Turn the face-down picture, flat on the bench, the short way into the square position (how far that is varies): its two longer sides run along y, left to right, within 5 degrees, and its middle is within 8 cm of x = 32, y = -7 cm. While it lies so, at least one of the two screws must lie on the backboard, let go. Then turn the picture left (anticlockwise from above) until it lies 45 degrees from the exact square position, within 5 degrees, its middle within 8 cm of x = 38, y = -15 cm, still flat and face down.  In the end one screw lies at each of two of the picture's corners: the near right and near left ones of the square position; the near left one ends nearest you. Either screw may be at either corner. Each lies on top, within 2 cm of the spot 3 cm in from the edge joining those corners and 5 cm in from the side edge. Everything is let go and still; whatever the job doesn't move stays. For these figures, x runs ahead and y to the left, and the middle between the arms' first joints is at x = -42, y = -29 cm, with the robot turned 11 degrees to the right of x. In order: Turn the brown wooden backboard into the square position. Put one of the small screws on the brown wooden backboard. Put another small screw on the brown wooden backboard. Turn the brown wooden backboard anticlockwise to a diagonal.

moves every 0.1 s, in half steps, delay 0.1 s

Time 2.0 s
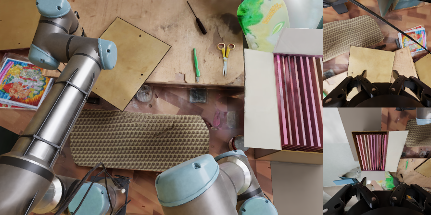C571 R629635315505587549400501509087 L418693366492599511411488545087

L362672450483516493500
L363672437483516490500
L373660431485516489500
L393636433487514490500
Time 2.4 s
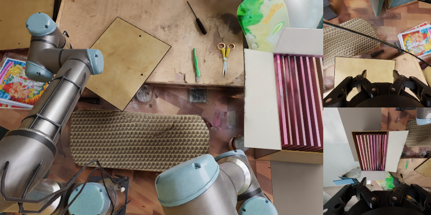C571 R629635315505587549400501509087 L402714361496600504414495551087

L422600448492510493500
L449564464496506495500
L471538479
L485520489
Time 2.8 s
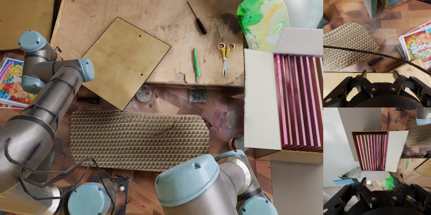C571 R629635315505587549400501509087 L391727354499600500417499555087

L492510493
L498506496
L499504497
hold
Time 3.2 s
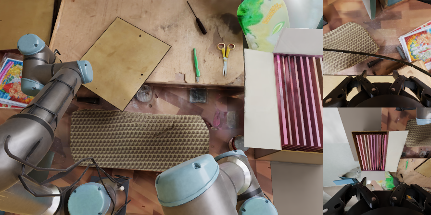C571 R629635315505587549400501509087 L390728353500600500417500556087

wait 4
R500502504500498500500
R500506521498490499500
R498512543494480499500
R494522575490466497500
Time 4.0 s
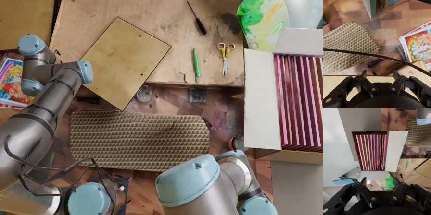C571 R629635315504587549400501508087 L390729353500600500417500556087

R486534608485452494500
R473550646482438492500
R453570681479426488500
R428592717477414487500
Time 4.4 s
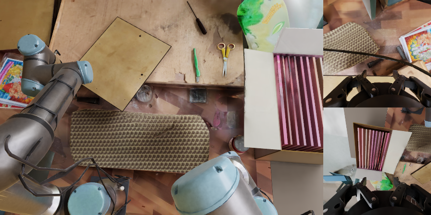C571 R627639327498590544401503489087 L390729353500600500417500556087

R436576675482432487500
R405596697482424487500
R369618715481416485500
R387600675485432487500
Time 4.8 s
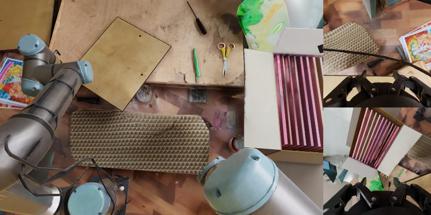C571 R619649350489593534409505458087 L390729353500600500417500556087

R345626697483422486500
R377596644488442489500
R328628666486430485500
R363600624488446489500
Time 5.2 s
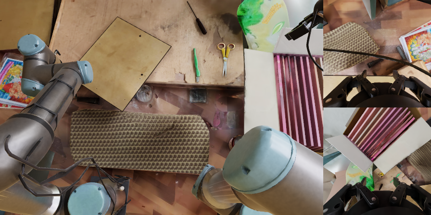C571 R603663372486596524426506433087 L390729353500600500417500556087

R306636647487432486500
R346606610491448488500
R287642624488434484500
R331610592491450488500
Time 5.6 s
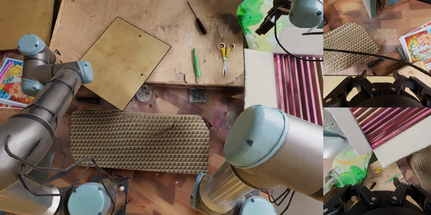C571 R584677389486598515446506416087 L390729353500600500417500556087

R274646598490436485500
R323614571493450489500
R271646573492438486500
R323612550495454488500
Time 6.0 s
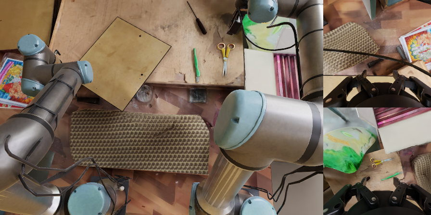C571 R560693400489599508468504405087 L390729353500600500417500556087

R277640546495444485500
R330608531495458488500
R292632523494450487500
R276644511494446487500
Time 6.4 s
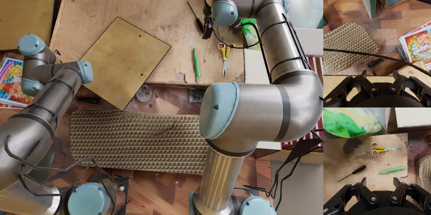C571 R536708406493600504489503401087 L390729353500600500417500556087

R319616506494456490500
R317618496497456489500
R339604490496462491500
R370584489498470492500
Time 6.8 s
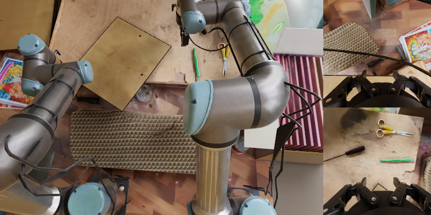C571 R513723407497600501508501400087 L390729353500600500417500556087

R408560491499478495500
R446536494499488497500
R471520497499492497500
R487510499
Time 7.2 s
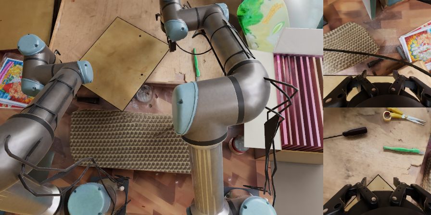C571 R501731405500600499518500402087 L390729353500600500417500556087

R493504500
R496502500
hold
hold
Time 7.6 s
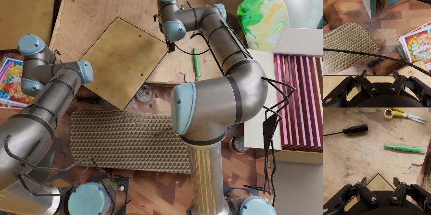C571 R499732405500600499520499402087 L390729353500600500417500556087

hold
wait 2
R502512501 L499512502500500500460
R503524499 L499524502500500500460
R503536499 L499536502498500499460
